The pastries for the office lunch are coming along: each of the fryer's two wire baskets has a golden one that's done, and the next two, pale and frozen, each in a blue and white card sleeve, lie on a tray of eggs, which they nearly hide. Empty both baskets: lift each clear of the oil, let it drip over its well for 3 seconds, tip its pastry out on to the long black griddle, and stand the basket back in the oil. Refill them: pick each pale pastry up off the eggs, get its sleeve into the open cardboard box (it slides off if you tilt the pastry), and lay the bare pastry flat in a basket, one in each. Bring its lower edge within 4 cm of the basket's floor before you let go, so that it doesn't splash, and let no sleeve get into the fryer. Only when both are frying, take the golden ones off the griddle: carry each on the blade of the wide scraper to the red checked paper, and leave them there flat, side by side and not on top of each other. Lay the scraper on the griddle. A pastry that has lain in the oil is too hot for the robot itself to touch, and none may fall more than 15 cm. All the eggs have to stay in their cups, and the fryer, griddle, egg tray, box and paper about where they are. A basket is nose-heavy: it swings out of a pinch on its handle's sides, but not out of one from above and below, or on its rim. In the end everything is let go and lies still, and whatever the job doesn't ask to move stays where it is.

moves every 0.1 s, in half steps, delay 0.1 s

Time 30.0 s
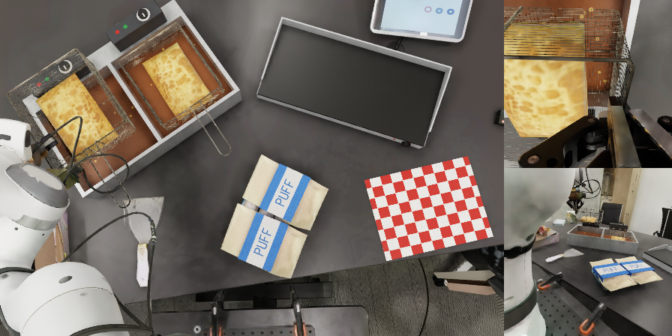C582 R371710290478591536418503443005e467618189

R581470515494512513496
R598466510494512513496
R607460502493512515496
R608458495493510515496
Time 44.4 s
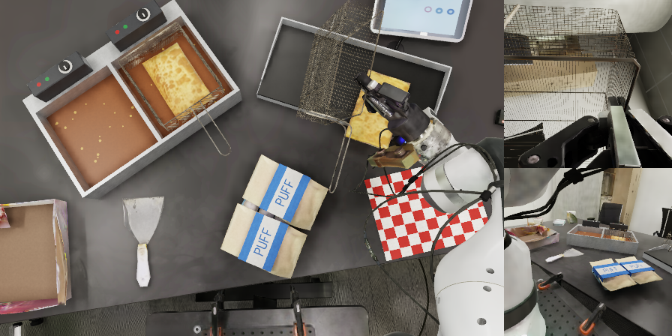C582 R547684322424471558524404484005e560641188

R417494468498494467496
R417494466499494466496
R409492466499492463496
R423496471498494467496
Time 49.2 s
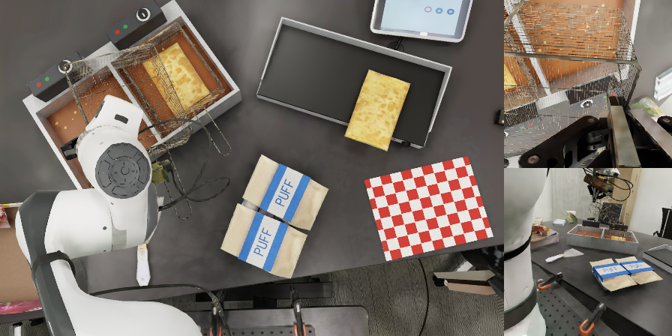C582 R410687292449580532418467453005e494598174

R425522522511494480496
R424530523511494480496
R417536522512494476496
R429532520510494482496
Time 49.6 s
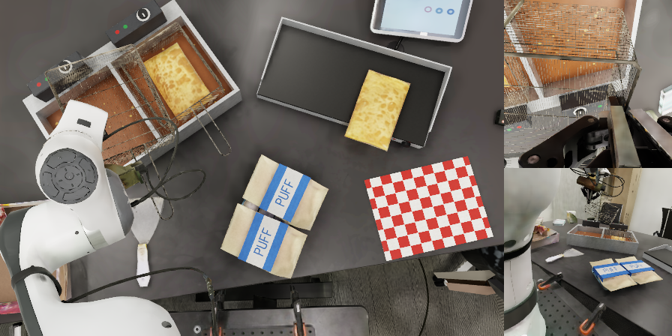C582 R400690291457584533416477450005e489600177

R426538517508492481496
R429544517508492481496
R424550518509492476496
R436542518508494481496
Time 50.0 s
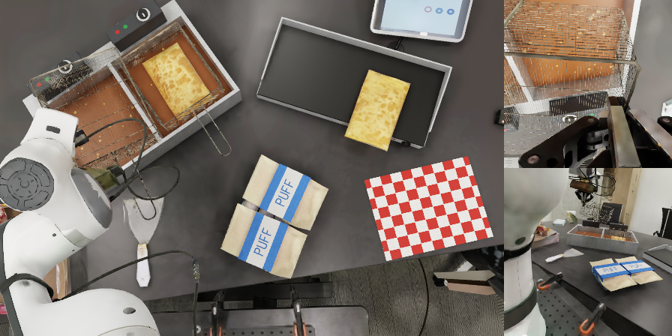C582 R389696289464587534416485448005e482604180

R432548517506492479496
R431554518508492478496
R425560519507492475496
R438550522508494481496
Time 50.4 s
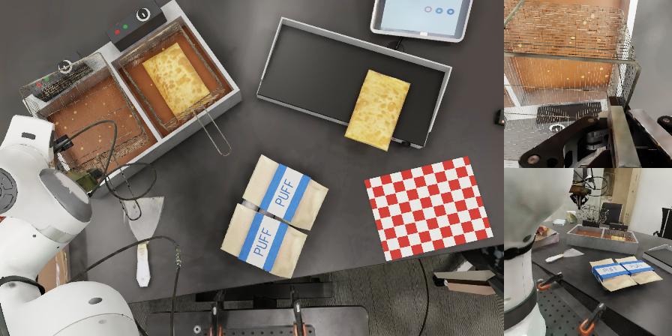C582 R380702287470589534417493445005e475609183

R450556523507494485496
R464558528507496488496
R477560531507496488496
R482556529509496489496
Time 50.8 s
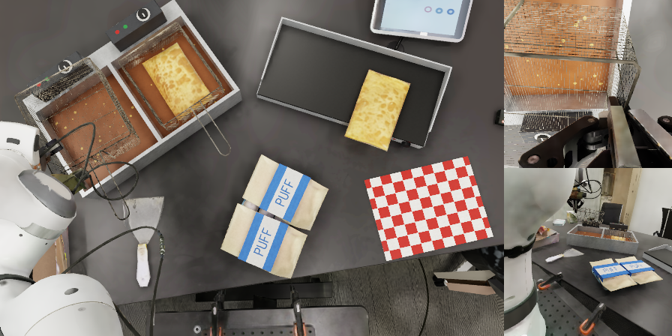C582 R373710287475591534417498444005e468614186

R481548526508496491496
R482532522508496494496
R484526523507496495496
R487522523507496495496
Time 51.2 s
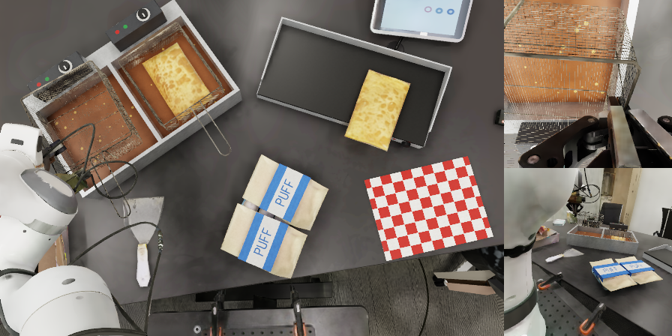C582 R372716287477591533417500444005e465618188

R489524522508496496496
R491526521508496496496
R491528521508496496496
R488528521508496496496
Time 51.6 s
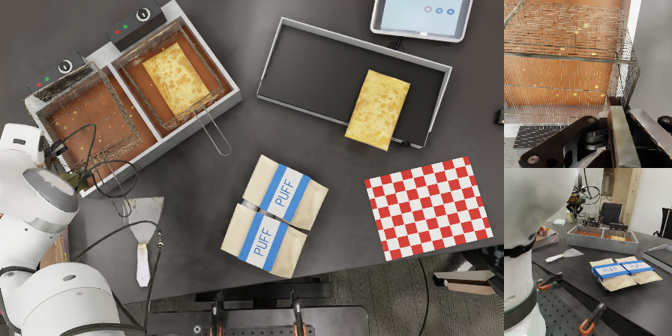C582 R372719288478592533417500444005e465619188

R488520521510496498496
R488514521510496498496
R488510521510496498496
R488508521510496498496
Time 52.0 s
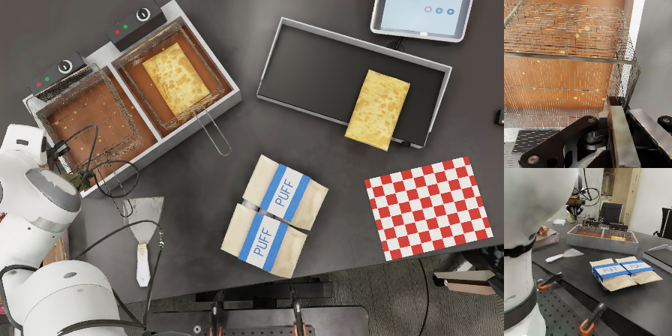C582 R372721288478592533417500444005e464621189

R488506518510496498496
R488508518510496498496
R489508517507498498496
R493508512
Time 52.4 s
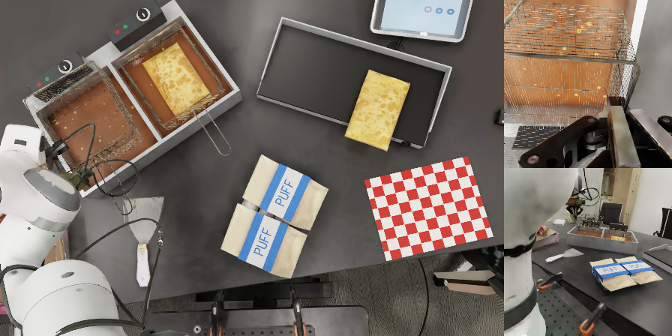C582 R371721289478591535418503443005e463621189

R495504509
R499500504
hold
R501496498
